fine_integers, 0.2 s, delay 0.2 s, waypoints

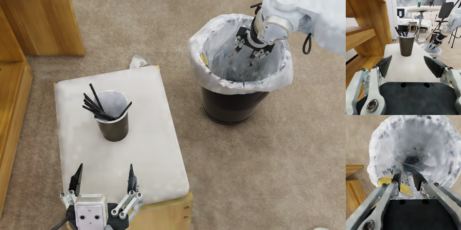R 543 -443 294, 34 -15 -93, -87 -43 -25, 30. L 421 50 488, 75 -62 -23, -64 -77 0, 84. Camera 130 149 1138, 39 -33 -86, -64 -77 0
54311,-44326,29383,-25407,16425,-5809,2952,42116,4962,48756,20464,-7430,16210,8372

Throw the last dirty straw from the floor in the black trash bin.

51372,-43160,34383,-25354,16484,-5689,2974,42192,4954,48773,20472,-7399,16210,8512
